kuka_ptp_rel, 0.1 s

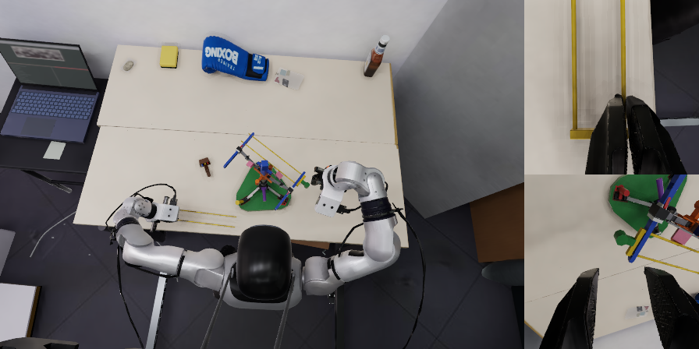R joints -160 -70 134 16 53 -60 92, 245 -138 306, 16 19 -97, 19 96 22, 34. L joints -57 96 -102 31 -44 -52 -64, 168 312 46, -3 -47 -88, -100 6 0, 3. Camera -13 14 1079, 33 1 -94, 6 -100 1

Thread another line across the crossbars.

R: PTP_REL {A1 -0.88, A2 3.79, A3 -1.41, A4 -0.38, A5 -0.63, A6 1.02, A7 -0.24}
R: GRIP(34.5)
L: GRIP(0.0)
